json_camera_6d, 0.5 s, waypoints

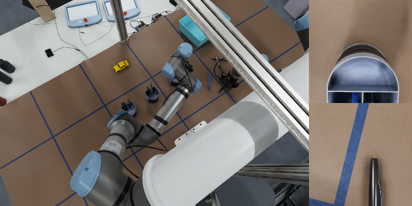R 516 -133 1441, 0 30 95, -73 -66 21, 32. L 131 -224 1332, -11 17 98, -85 50 -18, 7. Camera 1361, 0 -30 -95
{"right": {"position": [0.516, -0.133, 1.441], "rotation": [-0.688, 0.692, -0.217, -0.726, -0.655, 0.210], "gripper": 0.032}, "left": {"position": [0.131, -0.224, 1.332], "rotation": [0.521, 0.849, -0.088, -0.847, 0.502, -0.176], "gripper": 0.007}}

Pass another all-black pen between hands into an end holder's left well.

{"right": {"position": [0.514, -0.127, 1.453], "rotation": [-0.688, 0.693, -0.218, -0.726, -0.655, 0.209], "gripper": 0.017}, "left": {"position": [0.134, -0.215, 1.348], "rotation": [0.527, 0.845, -0.088, -0.842, 0.506, -0.187], "gripper": 0.022}}
